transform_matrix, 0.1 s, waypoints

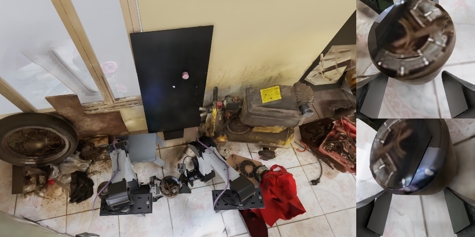R 138 -1 60, -20 88 -43, 88 -3 -47, 87. L 126 110 62, 10 -93 -35, -99 -4 -17, 87. Camera -112 34 1413, 46 -3 -89, -4 -100 1
right matrix: 0.426 0.883 -0.198 0.138 0.469 -0.028 0.883 -0.001 0.773 -0.469 -0.426 0.060; gripper: 0.087
left matrix: -0.140 -0.985 0.096 0.126 -0.362 -0.039 -0.931 0.110 0.922 -0.166 -0.351 0.062; gripper: 0.087

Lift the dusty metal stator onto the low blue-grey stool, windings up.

right matrix: 0.430 0.880 -0.203 0.138 0.469 -0.025 0.883 0.000 0.772 -0.475 -0.423 0.061
left matrix: -0.150 -0.984 0.097 0.127 -0.379 -0.033 -0.925 0.112 0.913 -0.176 -0.368 0.059
